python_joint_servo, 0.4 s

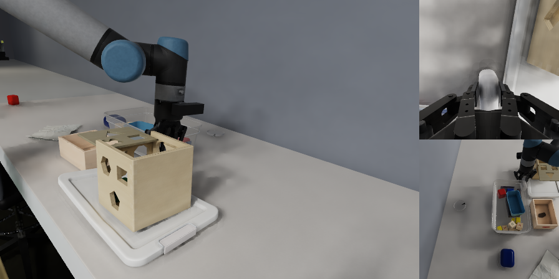R joints -214 -78 109 -117 -93 48, 490 -182 54, -9 -1 -100, -99 -14 9, 28. Camera 72 -748 348, 68 66 -32, 71 -70 6
arm.servo_j([-3.729, -1.361, 1.900, -2.044, -1.626, 0.841])
arm.gripper.move(0.028)

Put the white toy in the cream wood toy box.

arm.servo_j([-3.744, -1.398, 1.726, -1.832, -1.626, 0.828])
arm.gripper.move(0.000)
